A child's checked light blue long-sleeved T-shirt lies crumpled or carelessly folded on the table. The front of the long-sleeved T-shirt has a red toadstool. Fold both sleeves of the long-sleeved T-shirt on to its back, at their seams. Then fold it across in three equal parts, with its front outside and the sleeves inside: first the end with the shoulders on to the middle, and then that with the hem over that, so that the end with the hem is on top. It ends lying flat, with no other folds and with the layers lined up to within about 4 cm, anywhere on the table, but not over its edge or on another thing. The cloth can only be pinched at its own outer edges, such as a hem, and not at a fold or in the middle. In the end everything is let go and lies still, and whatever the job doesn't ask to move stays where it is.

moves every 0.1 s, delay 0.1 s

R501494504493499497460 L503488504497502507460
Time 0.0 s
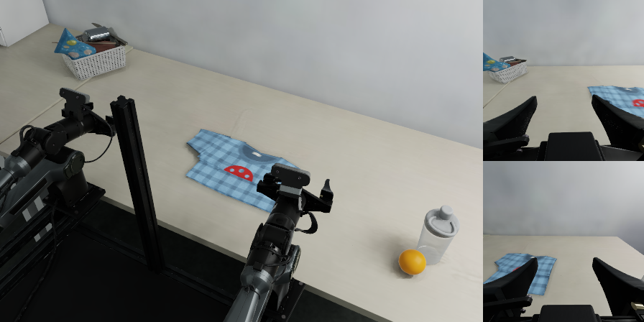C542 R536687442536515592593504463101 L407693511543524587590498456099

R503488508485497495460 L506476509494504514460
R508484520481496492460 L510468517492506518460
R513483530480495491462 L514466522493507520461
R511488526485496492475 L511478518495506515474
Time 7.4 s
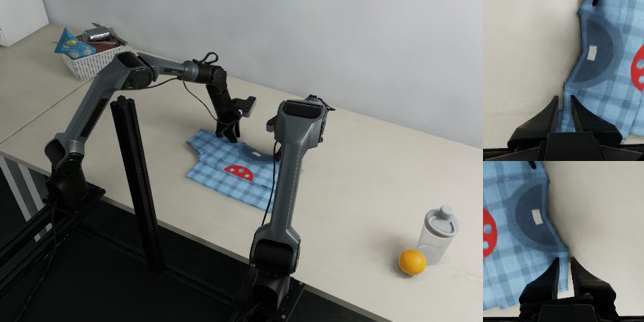C542 R534734510478595522571500571020 L495735534528595490472498404020

R500503497499500500486 L499501500500500501486
R500503497499500500495 L499501500500500501495
R500502497 L499500500500500500495
R500502497 L499500500500500500495
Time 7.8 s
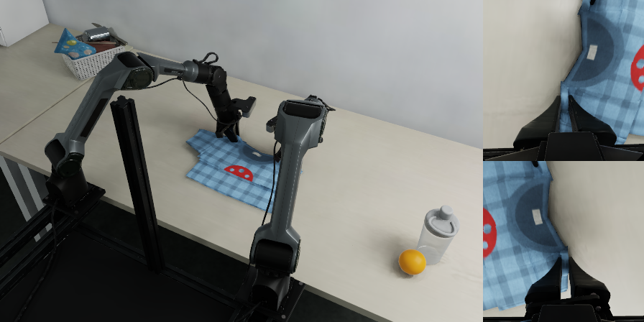C542 R534735509478595521571500571012 L495735534528595490472498404012

R500502498
R500501498
hold
hold
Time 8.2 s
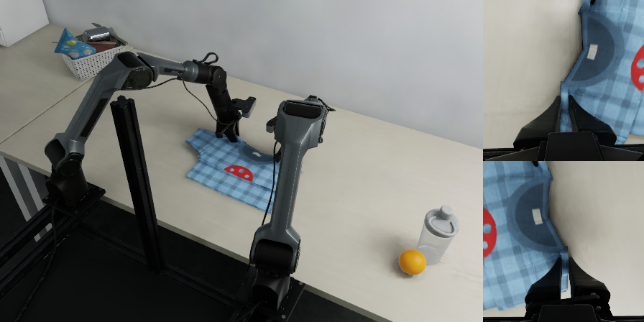C542 R534735509478595521571501571012 L494735533528595490472498404012

hold
hold
hold
hold
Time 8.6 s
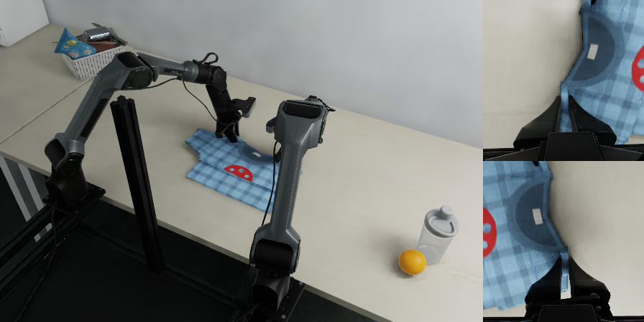C542 R534735509478595521571501570012 L494735533528595490472498404012

hold
hold
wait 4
R499485504507499498490 L497485504505501494490
R499469508515497496490 L494470508510501488490
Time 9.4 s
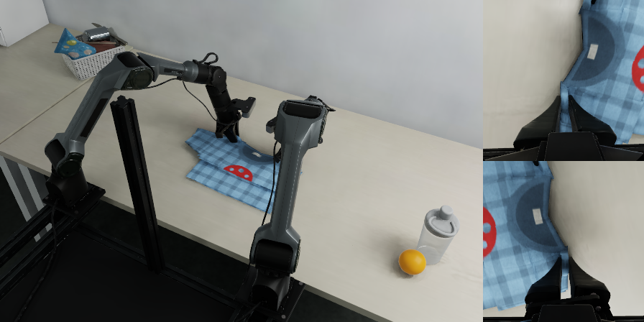C542 R534735508478595521571501570012 L494735533528595490472498404012

R499455513521496494490 L495457512513502483490
R500441521525495493490 L497448516515501480490
R500430528525495494490 L499443519514501481490
R501426529523495494490 L500440519513501483490
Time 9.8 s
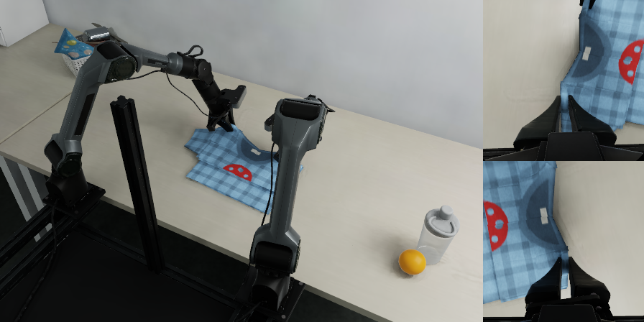C542 R534726509481592534567487573012 L491723536543590501471515406012

R501423530521496495490 L502437520511501486490
R501418531520496495490 L503434520510501488490
R500415531518495495490 L503432521510501490490
R500415530517495494490 L504430521511501490490
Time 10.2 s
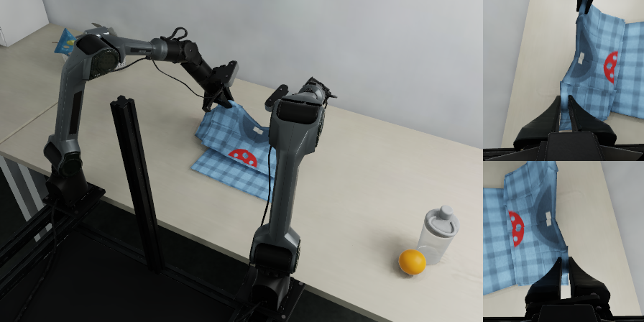C542 R534707516484586549563471572012 L491704542555582511473531409012

R501417530518496492490 L504430522512500491490
R502418530518498492490 L504432524514499491490
R503418530519499491490 L504433526514498491490
R503417530519499491490 L504433527515497491490
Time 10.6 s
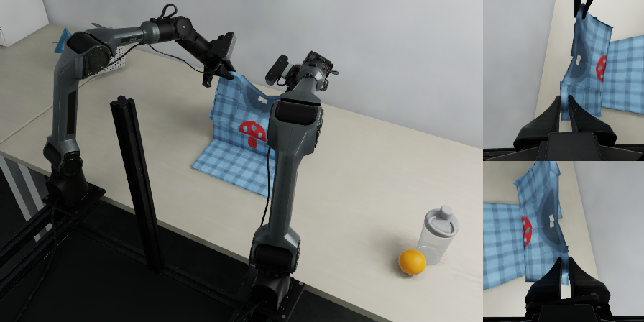C542 R536687526488578561557455569012 L493684549563574522476546414012

R505422531519499491490 L505435528515497491490
R506427531519500491490 L507437529516496491490
R509434530519501491490 L510442530516496490490
R511438530520502490490 L513449531516496490490
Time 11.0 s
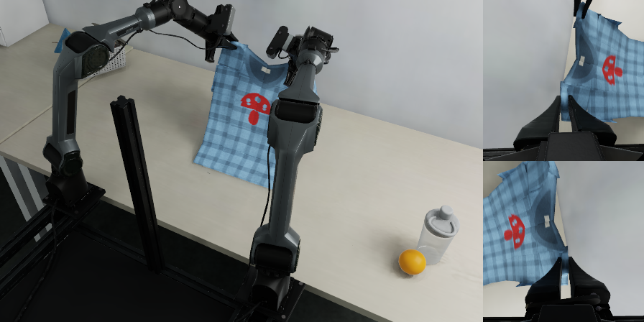C542 R538667536494567574551439560012 L495664558569563536483562424012

R513442530520502491490 L515457533516497491490
R514442531521502491490 L516460534516497491490
R514446530520501492490 L516464534514497491490
R514449529519501492490 L516468533514498491490
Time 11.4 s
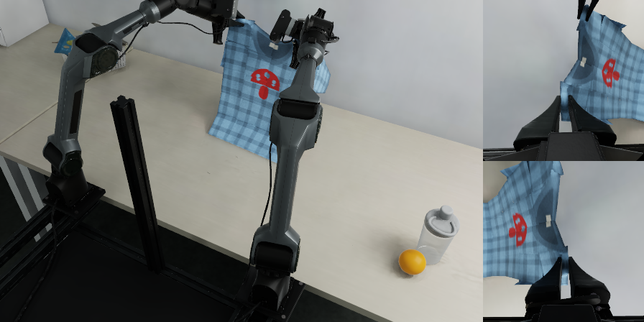C542 R542657546500555583546426549012 L500652567572551547490575434012

R509459518514500494490 L510477523510498494490
R506467507510501495490 L504485513506499496490
R503472500507501497490 L501489506503499497490
R502473497507500498490 L500490504503499498490
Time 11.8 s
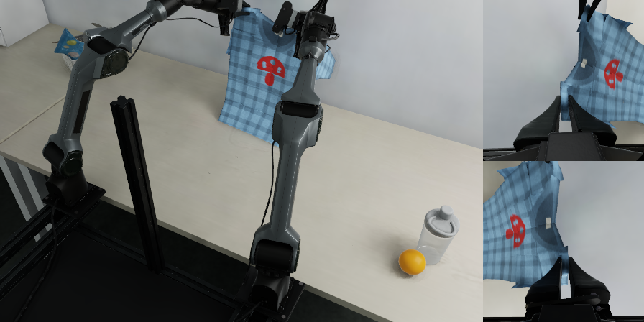C542 R545652553503548588543420542012 L503648574574544551494580441012

R501474497507500499490 L500490503502499497490
R500474497506500499490 L500490503502499497490
R500475497506500499490 L500492502
R499479497505500500490 L500494502
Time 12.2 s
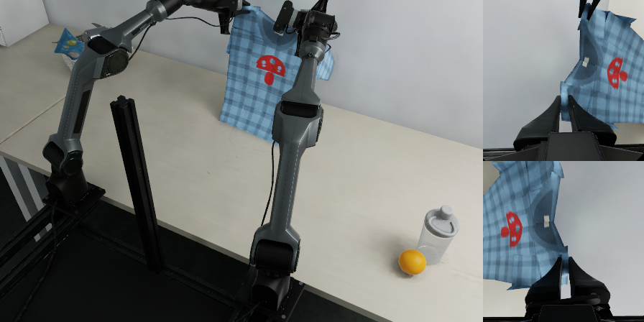C542 R545650553504546589541418541012 L503646574574542552495581442012

R499489498 L500497501
R500494499
R500497500
hold
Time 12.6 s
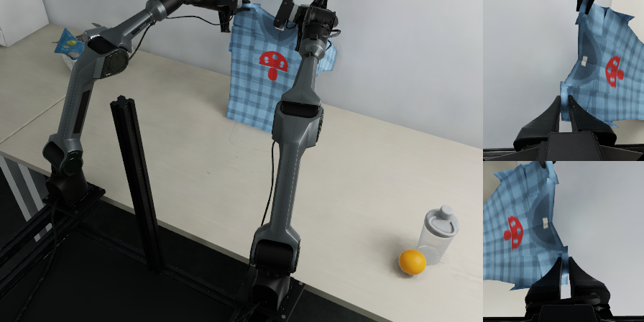C542 R545646553504543590541417538012 L503645575574541553496582443012

hold
hold
hold
hold
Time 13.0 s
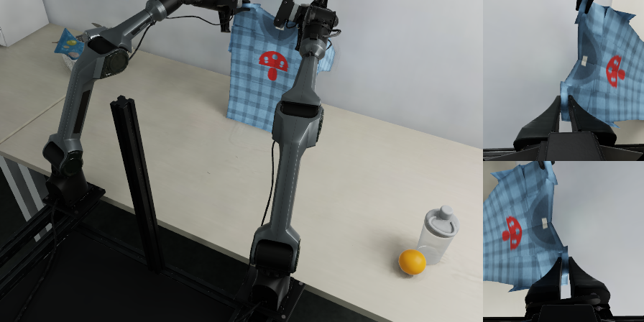C542 R545646553504543590541417538012 L503645575574541553496582442012

hold
hold
hold
hold
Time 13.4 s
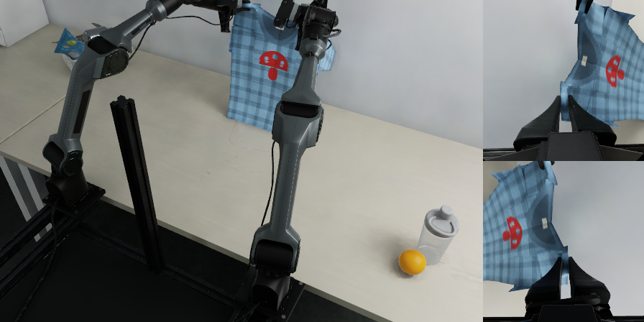C542 R545646553504543590541417538012 L503645575574541553496582442012

hold
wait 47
R493499487499499500490 L492499487499502501490
R485498474497498501490 L485498474497503502490
R486496476 L486495475498503501490
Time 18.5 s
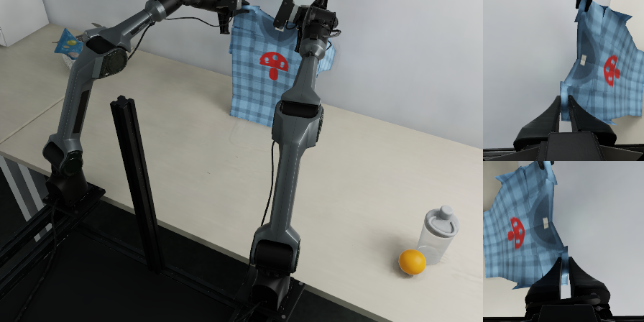C542 R545647550503545589542419540012 L502647573574543552495580441012

R482489472500498500490 L485488470499503500490
R479489468500497501490 L483487465498503500490
R482492475 L487490471499503500490
R481500475498497501490 L488498469498504501490
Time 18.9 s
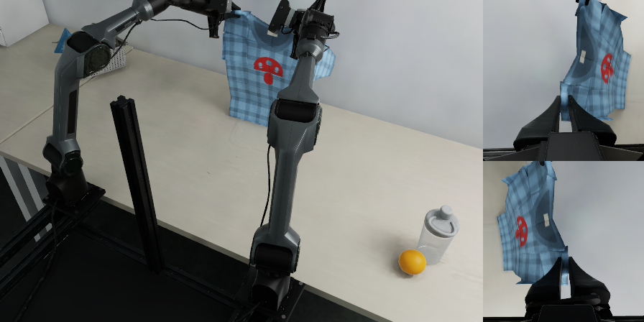C542 R540646540501548587544421543012 L496646565574546549492578438012

R480509472497497501490 L486507466496504502490
R484509478497497501490 L490507472497504502490
R484514479497497501490 L491512473497504501490
R484519477497497501490 L490517472496504501490
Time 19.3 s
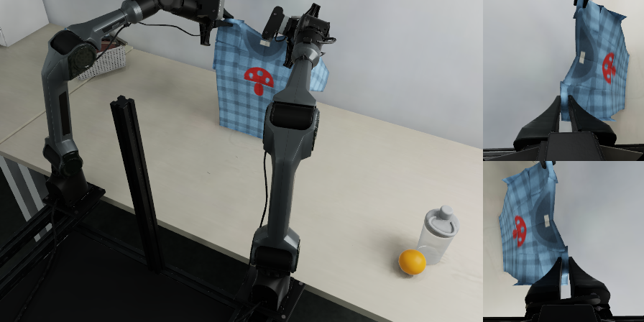C542 R535649532497553585545425548012 L491649556574550545489575435012

R485519479497497501490 L490517474496504501490
R484521478496497501490 L490519473496504502490
R483523477496497502490 L489520471496504502490
R485520479497497502490 L491517474496504502490
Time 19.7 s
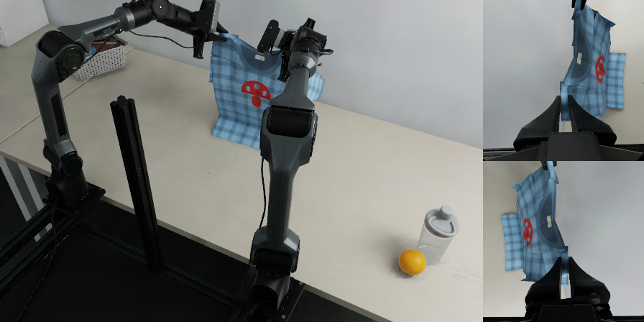C542 R532656524494558582546429553012 L487657548573555540485571431012

R485522478497496501490 L490519473496504502490
R484524476496496501490 L489521471496504502490
R484524477496497501490 L489522472496504502490
R483526476496497502490 L489523471495505502490
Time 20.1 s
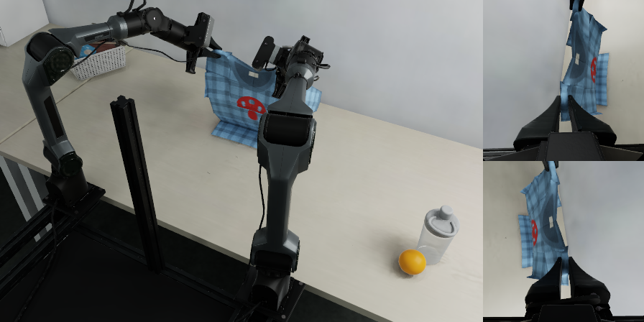C542 R527665516490562578547434559012 L483665540572560534480566427012

R483527475496497502490 L489524471495505502490
R484527475496496502490 L489524471495505502490
R483528475496496502490 L489525470495504502490
R483529474496496502490 L488526470494504503490
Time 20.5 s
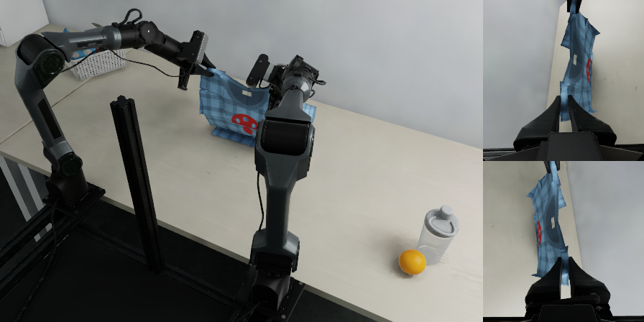C542 R523674508486567573548440564012 L479675532571564528476560424012

R484527476496497501490 L489524471495504503490
R484528475496497501490 L488525471494505503490
R484528475496497501490 L488525471493505503490
R485527476496497501490 L489524472493505503490
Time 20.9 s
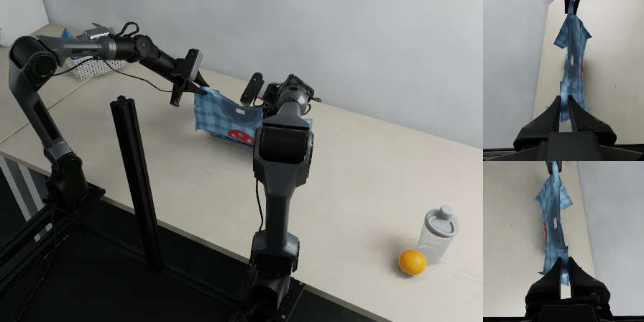C542 R518684500482571568548446569012 L474684523569569521471553420012

R489519483497497500490 L494515479495504502490
R490515486498498500490 L495512481496504502490
R491513487499498500490 L495511482496504502490
R491513487499498500490 L495511482496504502490
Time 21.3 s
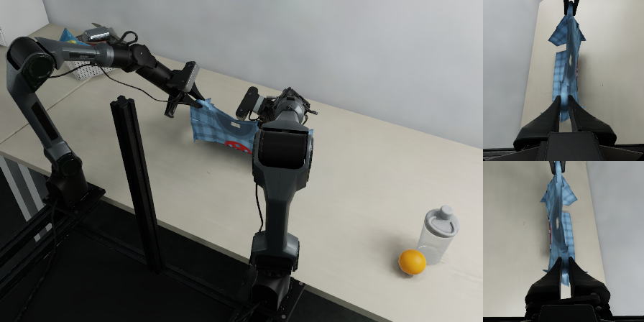C542 R515690494480573565548450572012 L471691518567572516468547418012

R492512489499498500490 L496510483496504501490
R493510491499498500490 L497508484497504501490
R494509492 L497506486497503501490
R495508492499498500490 L498505487498503501490
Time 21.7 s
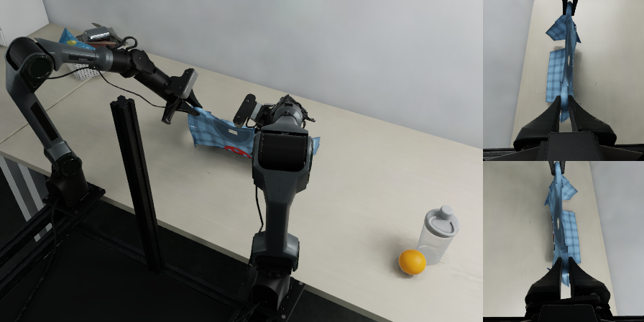C542 R513694491478574563549452573012 L470695515566574512466544417012

R495508492 L498505487497503500490
R494508492 L498505488497503500490
R495507492 L498503489498503500490
R496504494 L499501491
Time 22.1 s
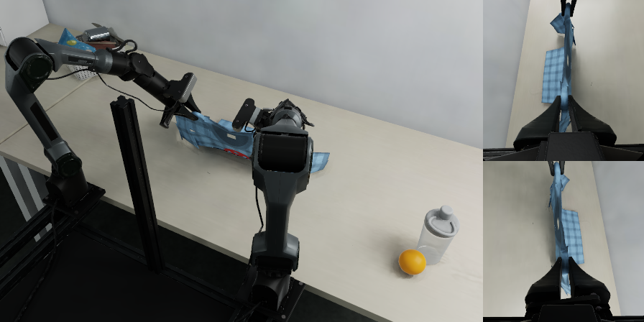C542 R512696489478575562549453574012 L469697513565575510465542416012

R497502496 L500499492
R497501497 L501499493
R497502497 L501498493
R498502497 L501498494
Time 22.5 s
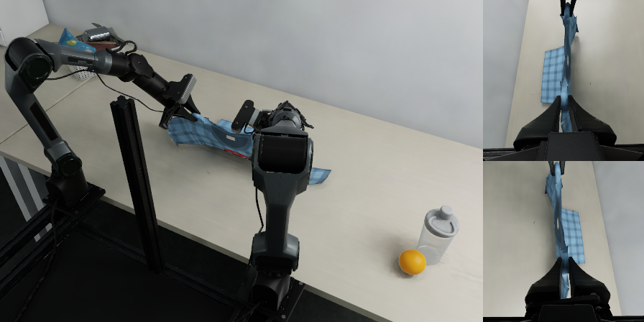C542 R512696488478575563549453574012 L468697512565575510464542416012

R498502498 L501499494
L500499494
L500500495
L500500497
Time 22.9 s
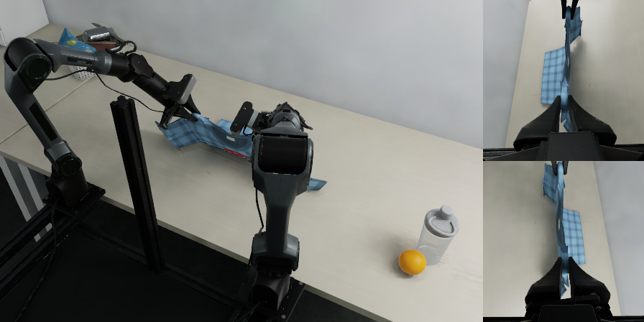C542 R511697488477575562547452574012 L469697511566575509464542417012

hold
hold
hold
hold
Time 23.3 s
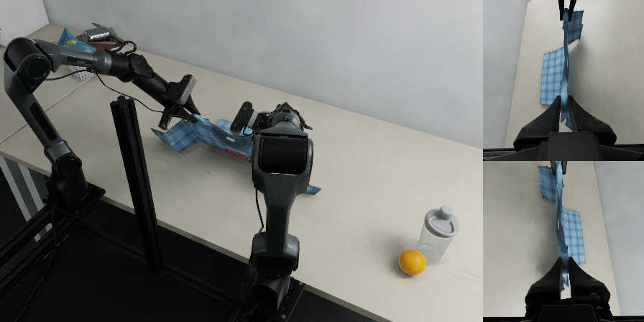C542 R511697488477575563547452574012 L469697511566575508463541417012

hold
hold
hold
hold
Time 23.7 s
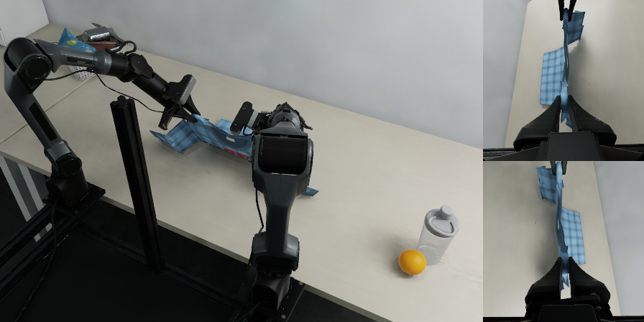C542 R511697488477575563547452574012 L469697511566575508463541417012

hold
hold
hold
hold
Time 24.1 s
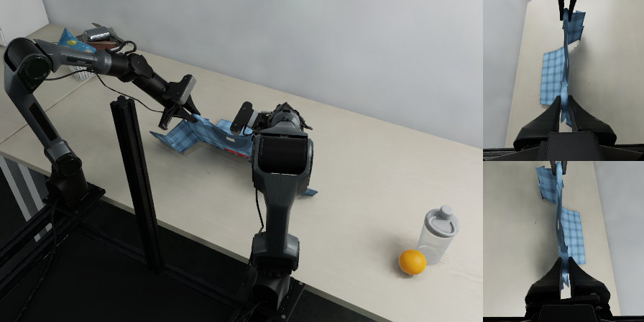C542 R511697488477575563547452574012 L469697511566575508463541417012

hold
hold
R510487517501501499490 L509487517503498498490
R519475533503502498490 L518475534506496496490
R526467546505502498490 L526467546509495494490
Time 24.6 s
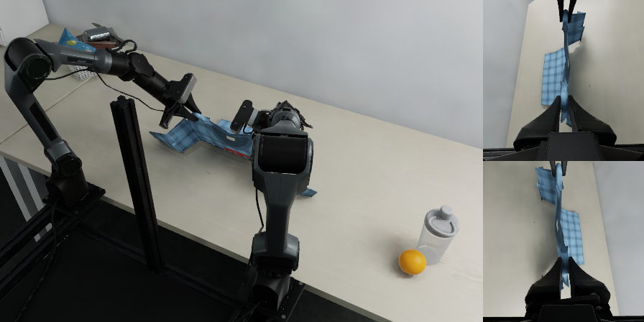C542 R512695491478574564547451573012 L470695513567574509463543418012

R530468549504503498490 L527466552509494494490
R528477544503504498490 L524474548507494496490
R526484539501504498490 L522481545506494497490
R524489536501504498490 L520487541504494498490
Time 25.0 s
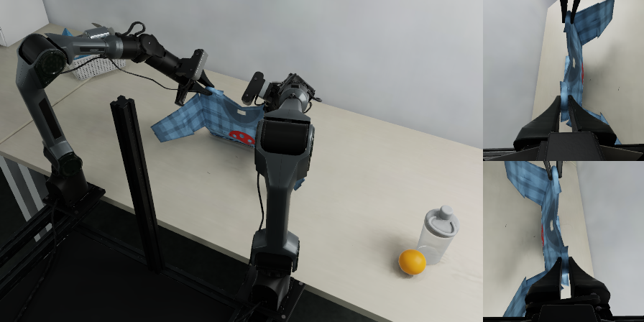C542 R520684507482569570548444568012 L479684528571568519471553420012

R524492535501504498490 L520490540504494499490
R525493536501504498490 L520490541504494499490
R525493537501505498490 L520490542504494499490
R526494537501505498490 L520491542504493499490
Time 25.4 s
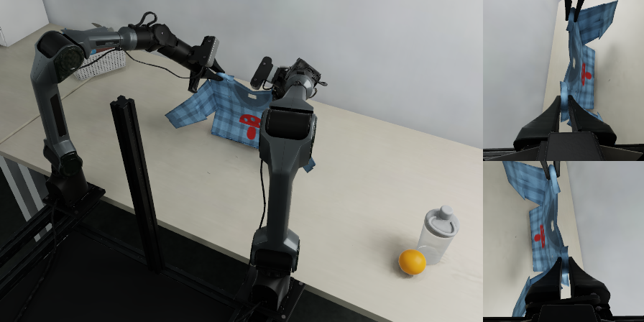C542 R526680520486567573549441564012 L486681541571566526476557421012

R526494537502505498490 L519491542504493499490
R527494537502505497490 L519492541504493499490
R527491536503506497490 L519488541505494498490
R526488535503506496490 L519485540506494498490
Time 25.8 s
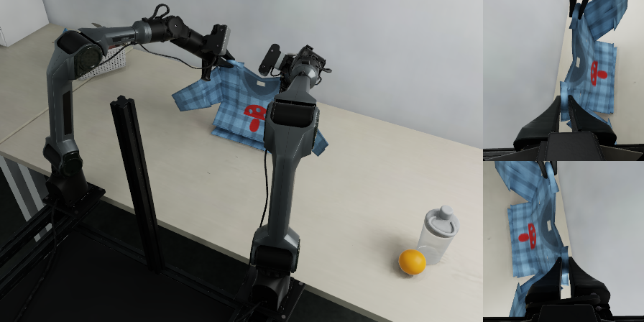C542 R533678533491565576550437560012 L493678554570564533481560423012

R524488531503505496490 L516484537506494498490
R525480531505505495490 L516476536508494497490
R526472532507505495490 L517469537509495496490
R523463527508504494490 L514460533511496495490
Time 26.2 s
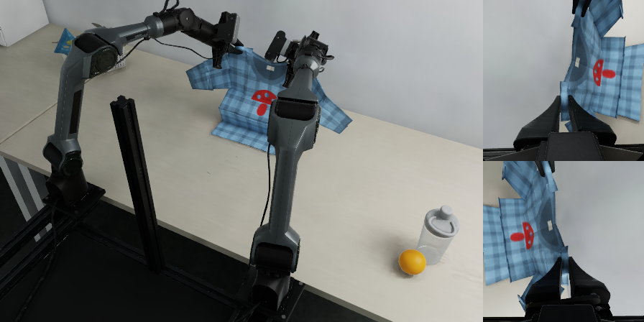C542 R539672545497560580549431553012 L499672566569559541487566426012

R520459521509503494490 L511455527511496495490
R516457513509503494490 L506453519511497495490
R513456508509502494490 L504451514510498494490
R510458503508502495490 L501454507509499494490
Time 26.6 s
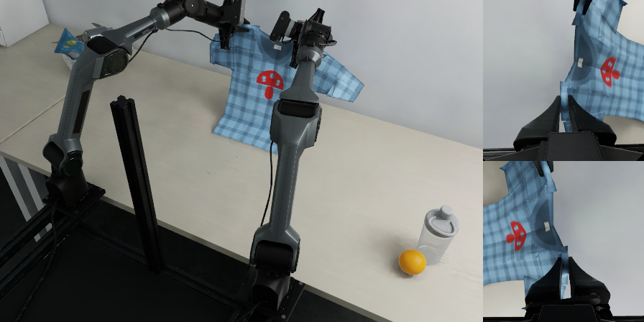C542 R543658552502550587545422544012 L503659573571551549492575435012

R508460499508502495490 L499456504508499495490
R506465495507502495490 L497460500507499495490
R505467493507501495490 L495463498507500496490
R500473487504500497490 L492473492504500497490
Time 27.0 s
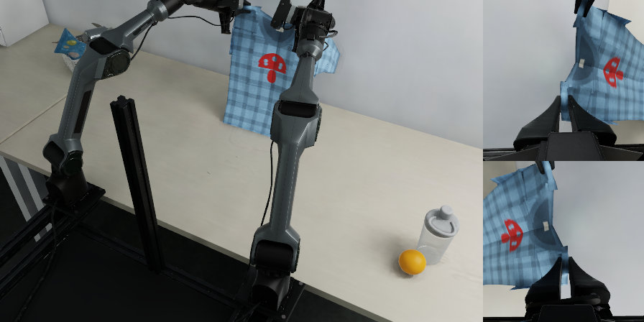C542 R544646553504542591542417537012 L504646574574543552495580441012

R496477481502500498490 L489477486503501498490
R492484476499499500490 L486483480501501499490
R489492475497498502490 L485489477500502499490
R488497475496498502490 L486492477499502499490
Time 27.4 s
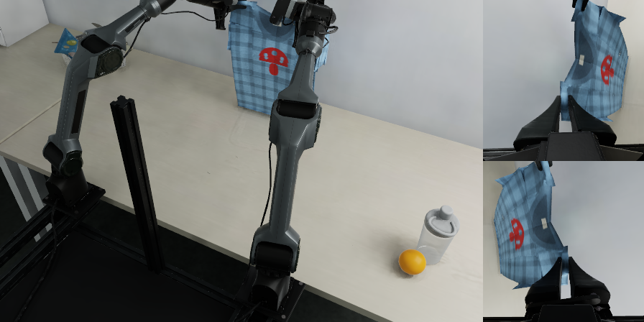C542 R542640547504541591540416536012 L500641569574543551494581441012

R487501475495498503490 L487493478500501499490
R491500483497499502490 L492492485
R492500485498499501490 L493493486501500498490
R493500485498499501490 L494493487500501498490
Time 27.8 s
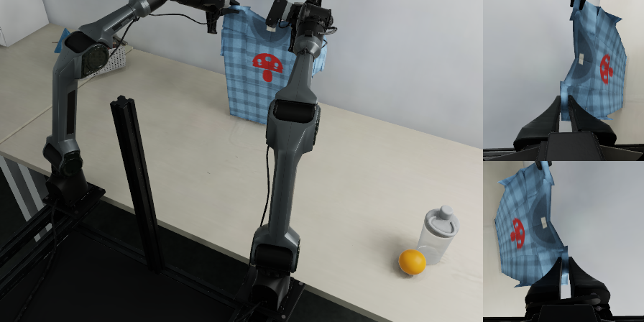C542 R539640540501545589542419540012 L496642562574546549491579439012

R493500485 L494494487
R495497490 L496493491
R496496492500500500490 L497493492501500498490
R497496493 L497493493
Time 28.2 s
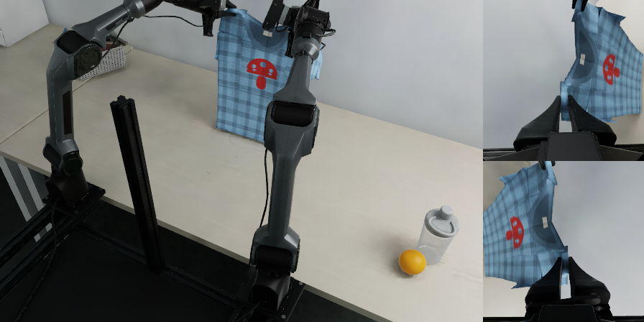C542 R537641536500548588542420543012 L494642559575547547490578438012

R497497492500500501490 L497493492501500498490
R497497491 L497493491
R497496492 L497493492501500498490
R497496493500500501490 L497493492
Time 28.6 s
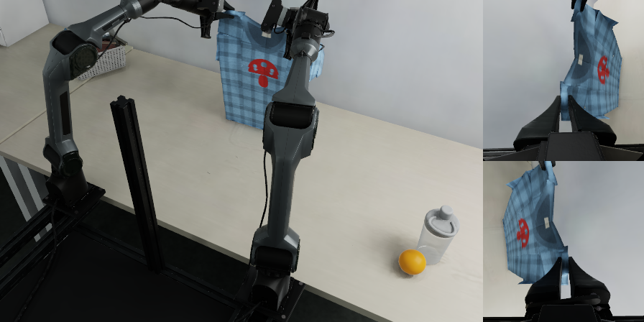C542 R535642533499549587542421545012 L492642556575548546489577437012

R498496496 L498492495
R499496497 L500492498
R500497498 L501492499
R500497499 L501492500
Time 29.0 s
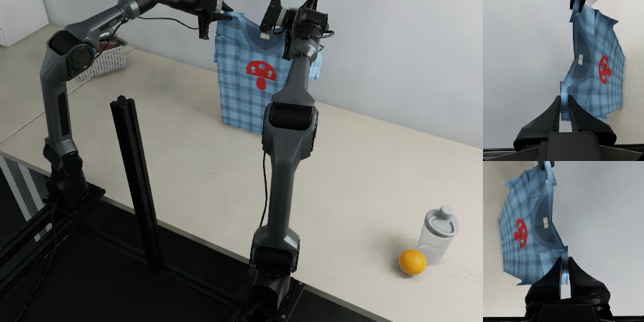C542 R535641532499549587542421545012 L491642555575548546489577437012

R500497499 L501492500
R500497499 L501492500
R500497499 L501494500
R500498499 L500496500
